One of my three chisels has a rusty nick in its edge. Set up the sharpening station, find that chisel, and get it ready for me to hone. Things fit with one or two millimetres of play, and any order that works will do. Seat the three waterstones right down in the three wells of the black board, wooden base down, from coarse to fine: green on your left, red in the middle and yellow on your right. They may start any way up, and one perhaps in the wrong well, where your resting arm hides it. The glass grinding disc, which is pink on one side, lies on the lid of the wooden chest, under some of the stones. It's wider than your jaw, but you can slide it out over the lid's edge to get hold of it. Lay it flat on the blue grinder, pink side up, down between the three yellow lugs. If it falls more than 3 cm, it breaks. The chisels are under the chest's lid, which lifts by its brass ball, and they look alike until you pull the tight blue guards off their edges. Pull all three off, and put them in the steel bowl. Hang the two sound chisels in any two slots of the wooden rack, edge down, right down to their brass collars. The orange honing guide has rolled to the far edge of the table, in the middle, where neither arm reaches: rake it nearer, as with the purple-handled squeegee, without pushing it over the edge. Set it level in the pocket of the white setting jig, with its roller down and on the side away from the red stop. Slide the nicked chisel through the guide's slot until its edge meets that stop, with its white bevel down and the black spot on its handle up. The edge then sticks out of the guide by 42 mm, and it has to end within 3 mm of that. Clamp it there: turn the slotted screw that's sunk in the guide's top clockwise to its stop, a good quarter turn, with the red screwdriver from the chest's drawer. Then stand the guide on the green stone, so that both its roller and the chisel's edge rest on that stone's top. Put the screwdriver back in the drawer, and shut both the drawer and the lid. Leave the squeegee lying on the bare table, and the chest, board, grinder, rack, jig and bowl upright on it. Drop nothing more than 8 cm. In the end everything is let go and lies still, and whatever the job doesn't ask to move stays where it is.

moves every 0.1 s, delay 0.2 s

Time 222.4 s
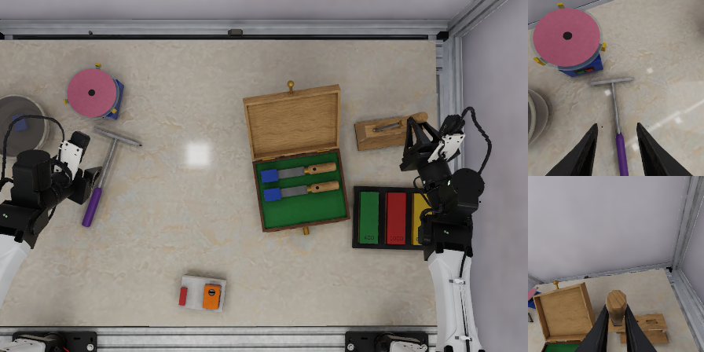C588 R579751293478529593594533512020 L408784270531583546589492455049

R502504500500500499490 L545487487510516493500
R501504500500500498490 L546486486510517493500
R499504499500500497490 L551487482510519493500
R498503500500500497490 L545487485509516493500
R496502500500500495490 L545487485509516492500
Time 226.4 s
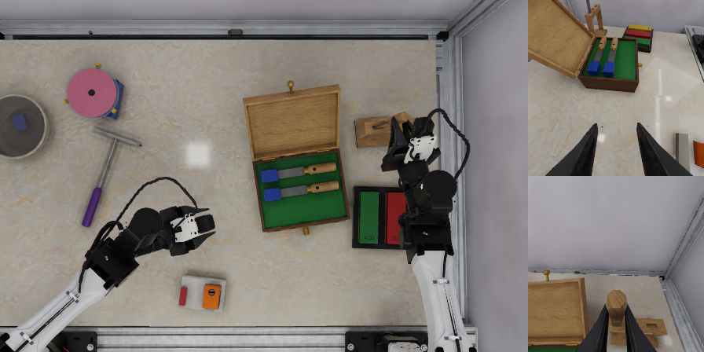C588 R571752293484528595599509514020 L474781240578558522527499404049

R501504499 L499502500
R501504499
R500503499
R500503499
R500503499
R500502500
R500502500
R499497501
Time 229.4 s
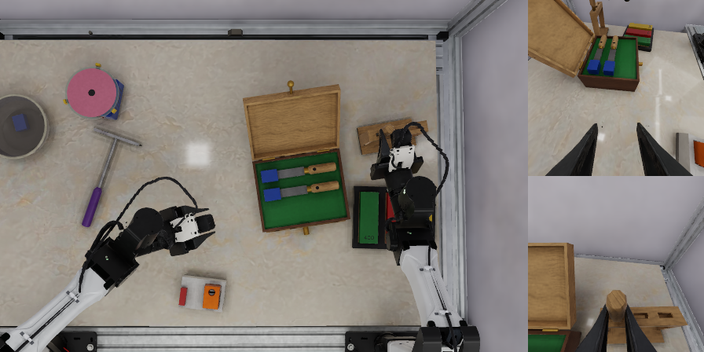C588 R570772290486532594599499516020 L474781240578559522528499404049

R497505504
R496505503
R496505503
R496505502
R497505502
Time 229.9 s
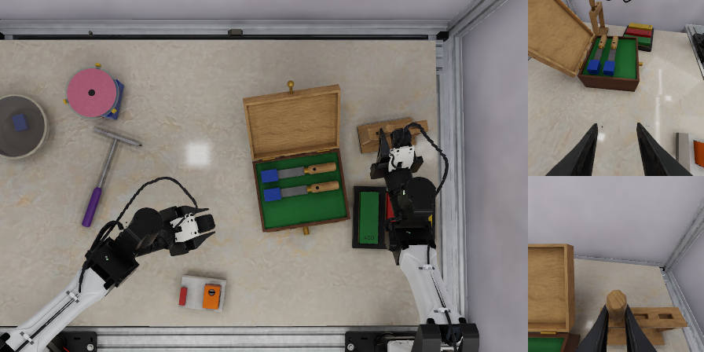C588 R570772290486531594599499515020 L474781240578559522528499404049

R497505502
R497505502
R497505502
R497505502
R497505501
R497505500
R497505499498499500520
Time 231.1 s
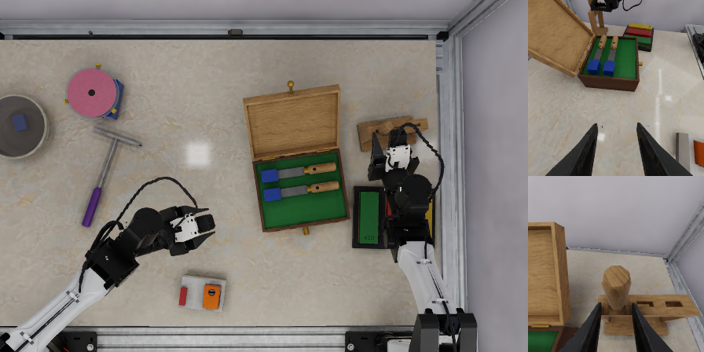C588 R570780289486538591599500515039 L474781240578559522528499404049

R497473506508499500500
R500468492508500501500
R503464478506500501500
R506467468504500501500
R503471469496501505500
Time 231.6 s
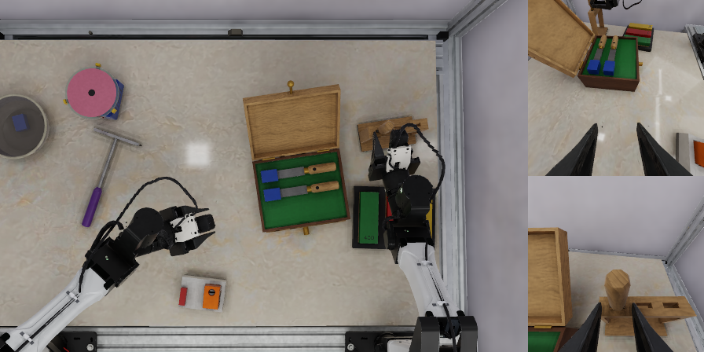C588 R570773288486532594599499515039 L474781240578559522528499404049

R500480475487503510500
R495484483479503515500
R492480488475504519500
R490483490473505521500
R486491487470505522500
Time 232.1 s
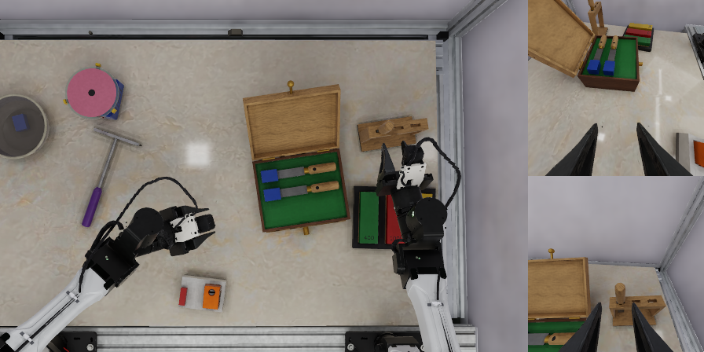C588 R570754281486532594599507512039 L474781240578559522528499404049

R484504485468505522500
R484511484467506522500
R485520485467508521500
R484528486466509520500
R484532486466509519500
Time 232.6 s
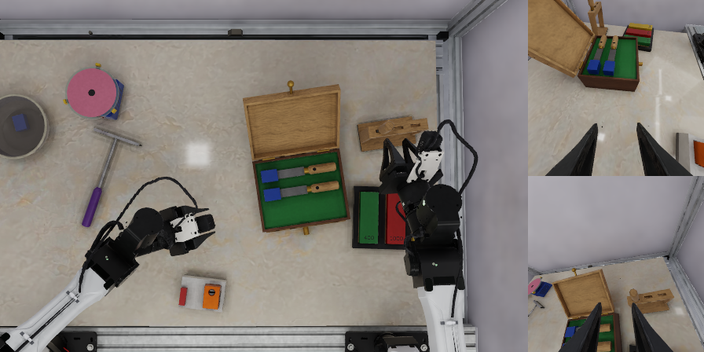C588 R565740281482547587595532502039 L474781240578559522528499404049

R485529486466510519500
R486526486468511519500
R486524486468511519500
R485525485468511518500
R485526485468512517500
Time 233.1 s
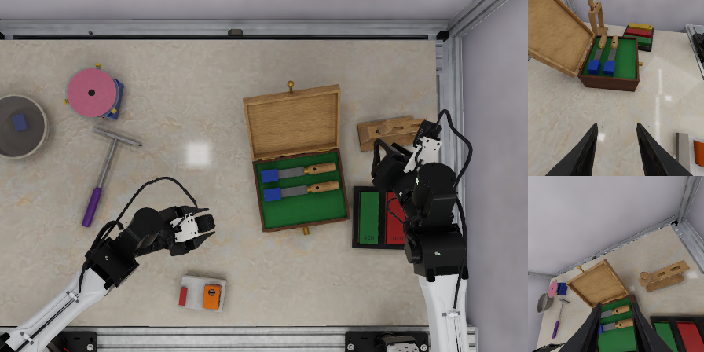C588 R561742280479565573585549481039 L474781240578559522528499404049

R484529484468513516500
R484530483468514515500
R485532483468515514496
R486532483468515512500
R486533482467516511500
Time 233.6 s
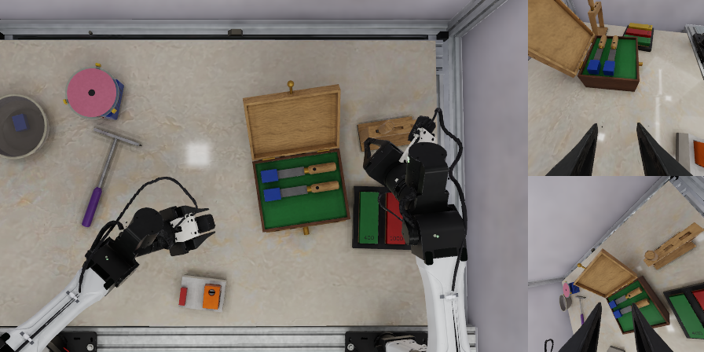C588 R556744279475578557572555457038 L474781240578559522528499404049

R486533482467516511500
R486533481467517510500
R486533480467517510500
R486537479467518509500
R486540479467518508500
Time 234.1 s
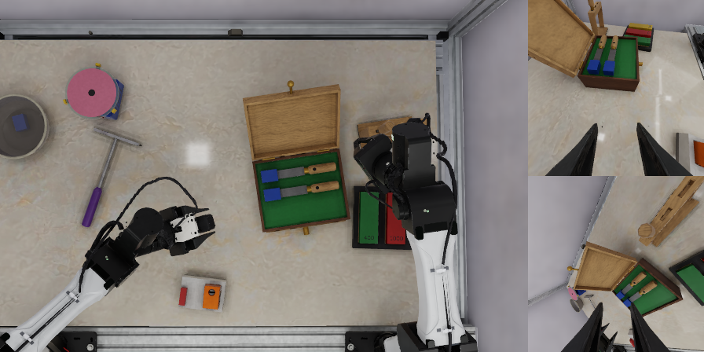C588 R551750278474588540556548432035 L474781240578559522528499404049

R487547478466519507500
R487551479467519506500
R487555480468518505500
R488553481471517503500
R490549482474515502500
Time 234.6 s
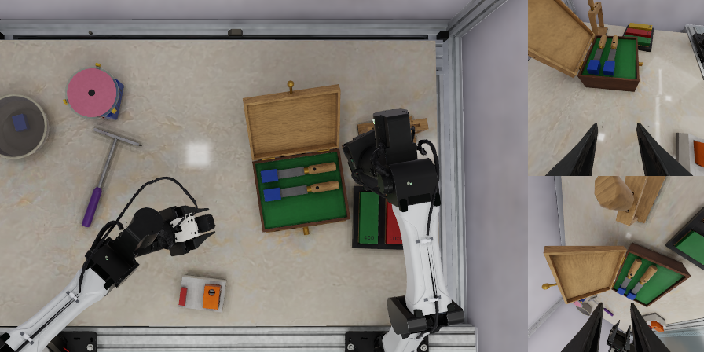C588 R547762276472594520537530412035 L474781240578559522528499404049

R494539482478511501500
R495535483480509501500
R496532484482508501500
R496532483482508501500
R496532483482507501500
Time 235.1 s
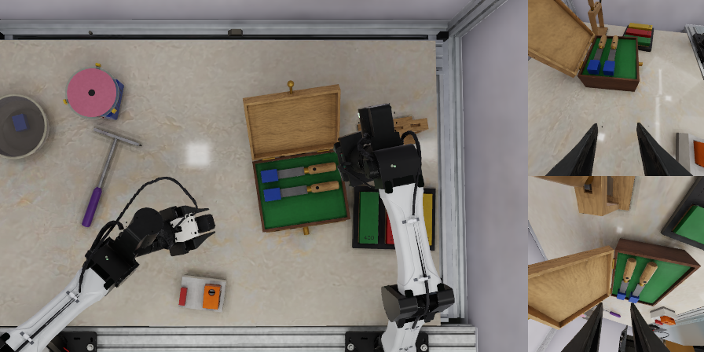C588 R544772275472595511525518405035 L474781240578559522528499404049

R496530484483506501500
R496529485484505500500
R496528485485505500500
R496526485485505500500
R497525485486504500500
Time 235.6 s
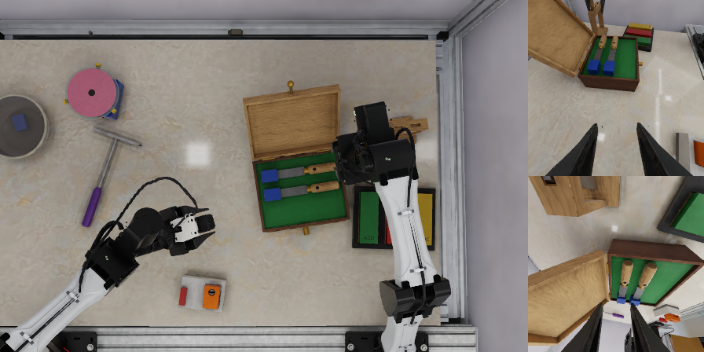C588 R543777274472596505520511403035 L474781240578559522528499404049

R498523486487503500500
R498520486488503500500
R498518486489502500500
R498517486489502500500
R499517485489502500500
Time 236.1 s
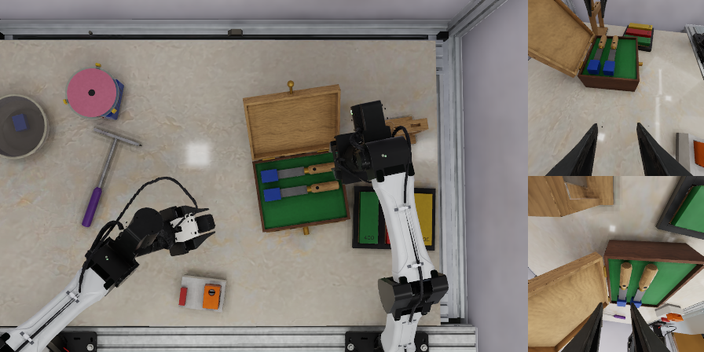C588 R543779274472596503517508402035 L474781240578559522528499404049

R499517485489501500500
R499516487490501500500
R499511490492501500500
R500505491495501500500
R501499493497500500500
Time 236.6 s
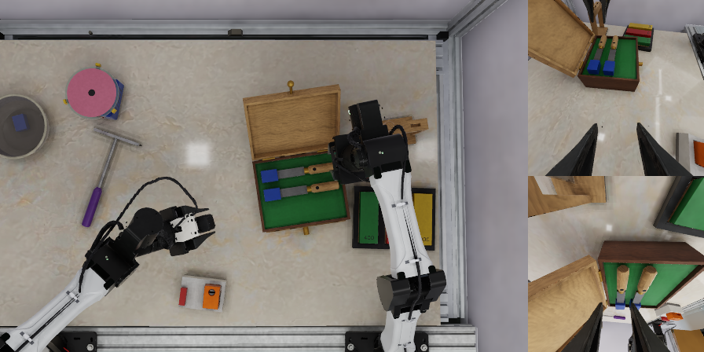C588 R542784272471596497516502401035 L474781240578559522528499404049

R501497496
R501494500
R500494502
R500494503
R500495503
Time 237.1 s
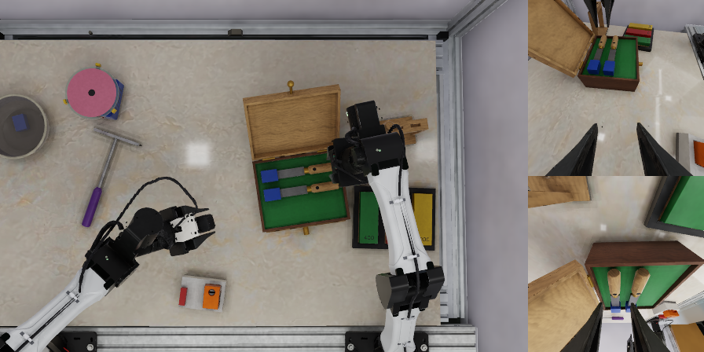C588 R542785270472596493516497401035 L474781240578559522528499404049

R500497503
R500497502
R500497502
R500498502
R500498502
R500499501
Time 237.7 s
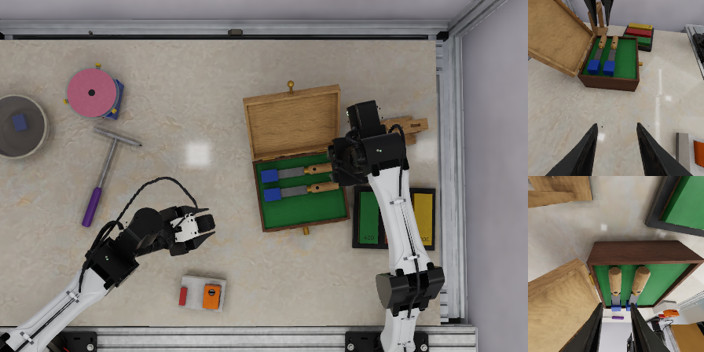C588 R542784271471596494516498401035 L474781240578559522528499404049

R501498501
R501499501
hold
R497509500
R494516500
R492522499
R492517500
R492512502
R494509503503501500500
R495509502
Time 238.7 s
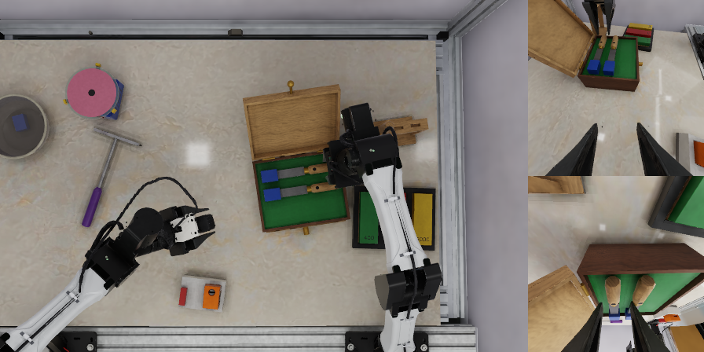C588 R540790270472596492517497402035 L474781240578559522528499404049

R495509501
R495507501
R496507501
R496507500
R497506500
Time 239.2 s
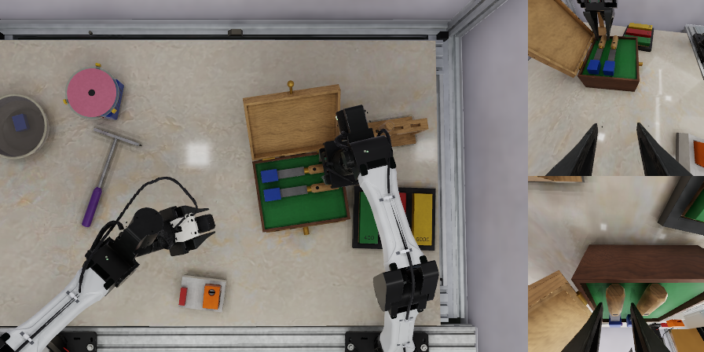C588 R539794270471596493518499402035 L474781240578559522528499404049

R498504500
hold
hold
hold
hold
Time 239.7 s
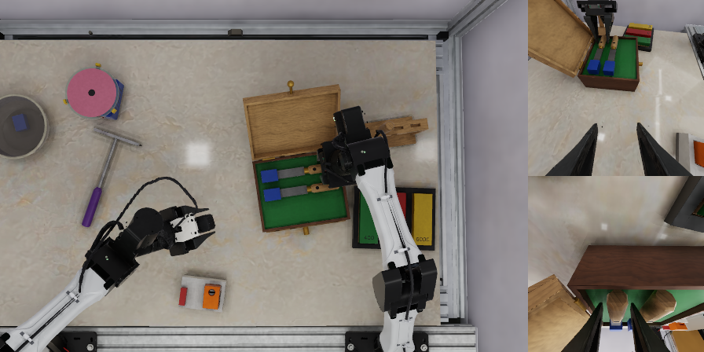C588 R538796270471596494518499402035 L474781240578559522528499404049

hold
hold
hold
hold
hold
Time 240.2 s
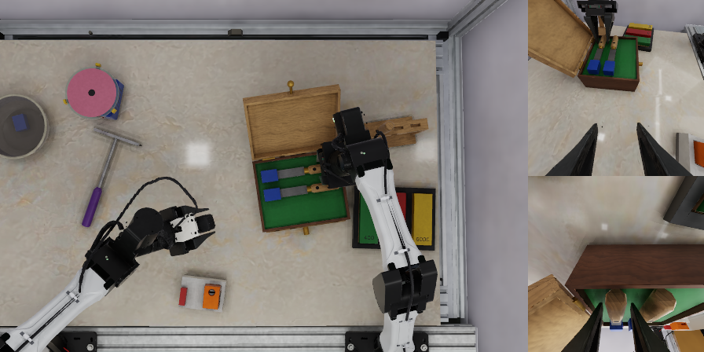C588 R538796270471596495516500401035 L474781240578559522528499404049

hold
hold
R500500499500500500464
R500500499500500500464
R500500499500500500480
R500500500499500500481
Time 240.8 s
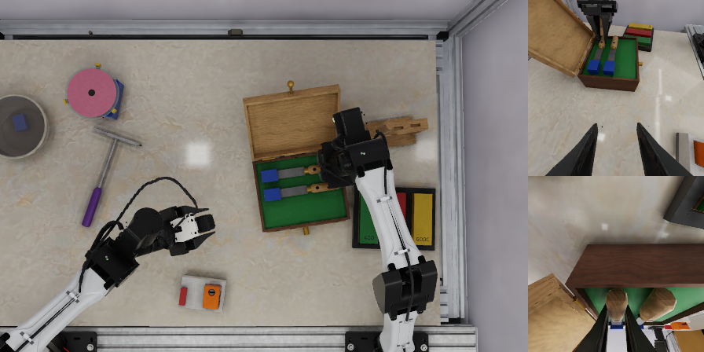C588 R538796270471596495516500401020 L474781240578559522528499404049

R500500500499500500481
R498481499
R497462498
R486459488500498500490
R476468477498496501490
R476486469495496500490
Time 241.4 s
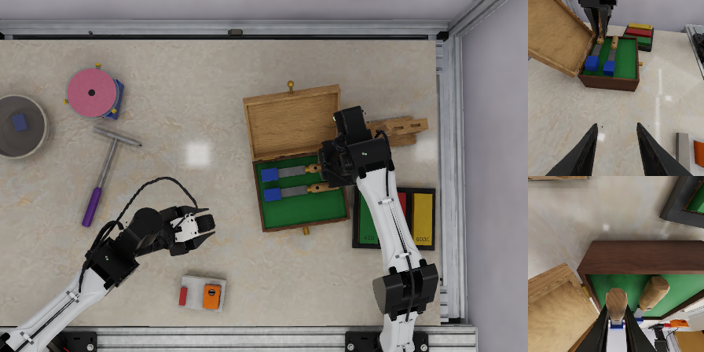C588 R537787272471596499516504401020 L474781240578559522528499404049

R472491467495496500490
R472493469497497500490
R473493472498498501490
R479493481
R481493487501499502490
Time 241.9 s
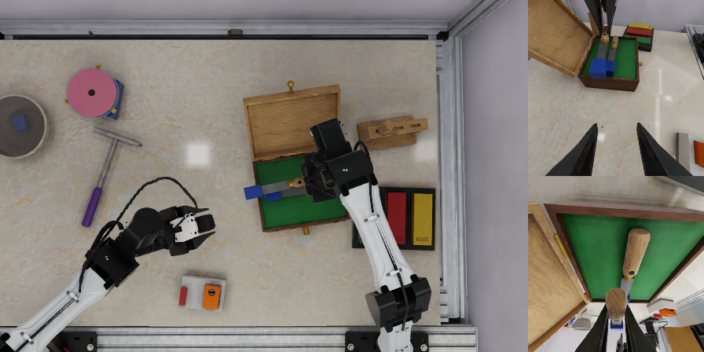C588 R526784259474596492524498403020 L474781240578559522528499404049

R485494491
R485496491501499502490
R485495491
R487495493
R489495495
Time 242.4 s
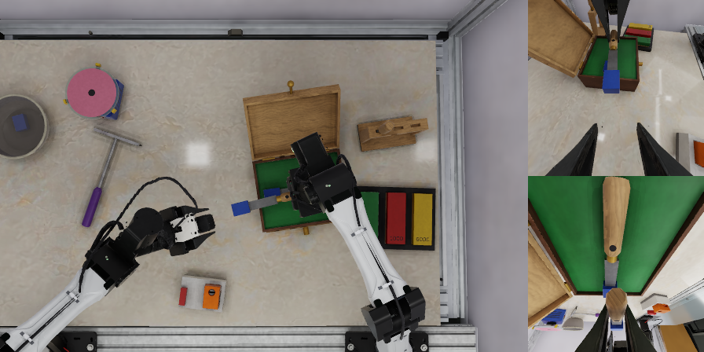C588 R520783253474596490527497404020 L474781240578559522528499404049

R491495497501500502490
R491496497
R490496497
R491496497
R493496498
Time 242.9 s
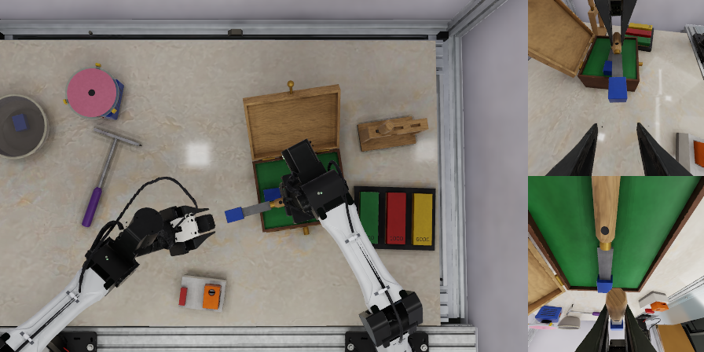C588 R517783251474596490527497404020 L474781240578559522528499404049

R496496500
R498496502
R498496502
R498497502
R498497502
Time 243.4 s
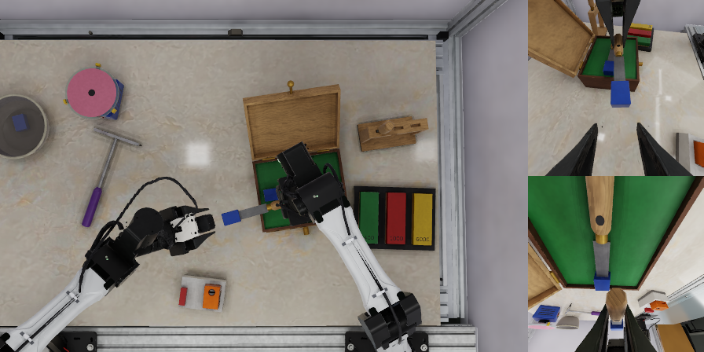C588 R515782250474596490527497404020 L474781240578559522528499404049

R498497502
R498497502
R499499501
hold
hold
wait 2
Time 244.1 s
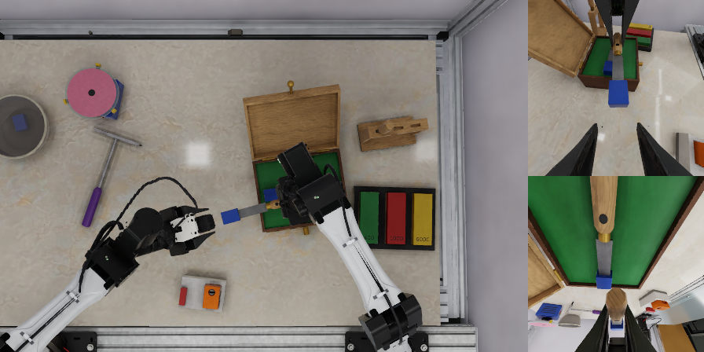C588 R515782250473596491527499404020 L474781240578559522528499404049

L510500502501501498494
L519499504501501496494
L525499505501502495495
L523498505501501495500
L519497506501500496500
L516497506500500497500
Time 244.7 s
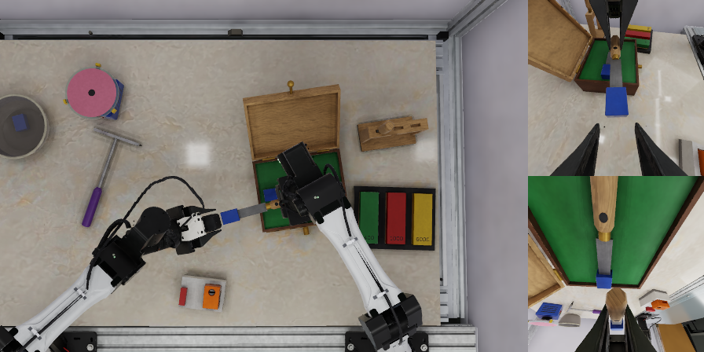C588 R515782250473596491527499404020 L479782241579557521526499403044

L515498506
L513500505
L511501503
L511502503
L510502504
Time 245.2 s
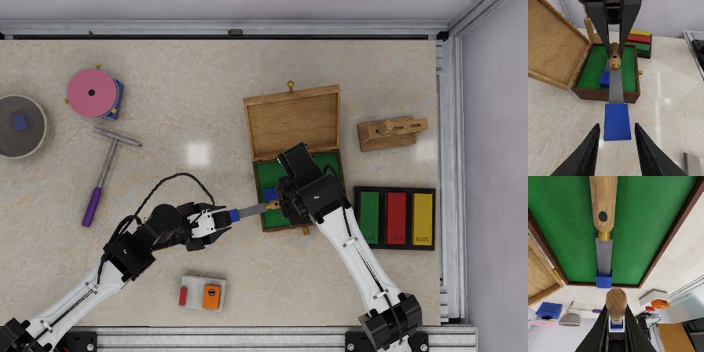C588 R515782250472596491527499404020 L484783242581556520525498403044

L509502505
L505501505
L504500504
L502499504
L502498504
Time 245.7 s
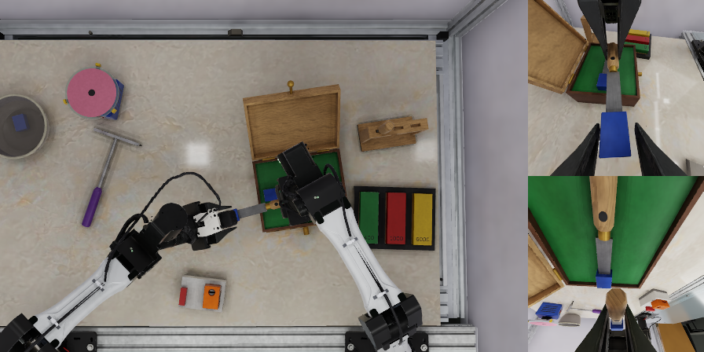C588 R515782250472596491527499404020 L486784242581556519524497403044

L502499504
L502499504
L502499503
L501499502
hold
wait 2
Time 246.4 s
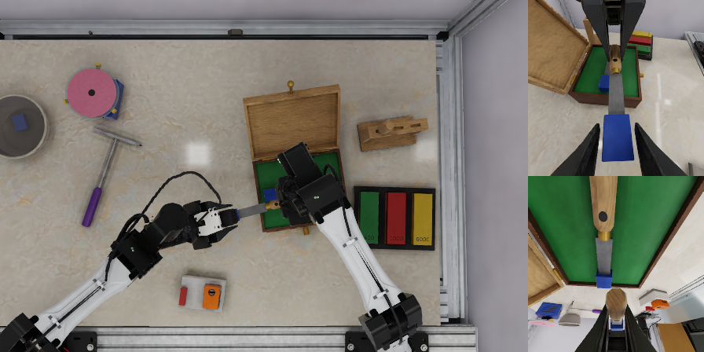C588 R515782250472596491527499404020 L486783243581555521526498403044

L500500500500500500460
L500500500500500500460
L500500500500500500472
L500500500500500500473
L500500500500500500473
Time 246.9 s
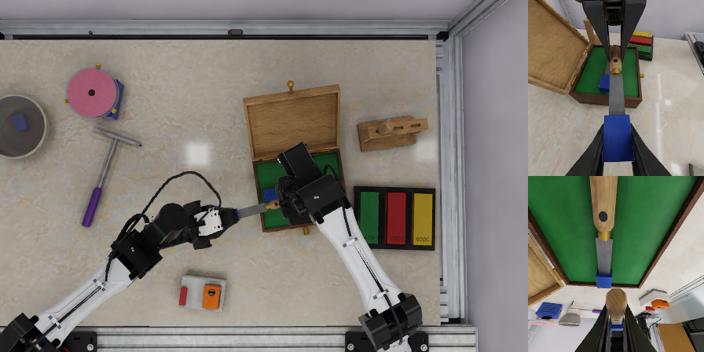C588 R515782250472596491527499404020 L486783243581555521526498403028

R508501502500501497490 L495507499498499502490
R516503505500503494490 L490513498496499505490
R522503506501503492490 L486518498494498507490
R527503508501504490490 L482522497493497509490
R533502508501505488490 L478525496491497511490
R540501510501506485490 L475529494489496513490
R545500511502506484490 L472531492488496514490
R549500511502507482490 L469534491487496515490
R549502511502507482490 L468535490487496515490
R552501511502507481490 L466536490486496516490
R555501512502507479490 L464538489486495517490
R557500512502508478490 L462539489485495517490
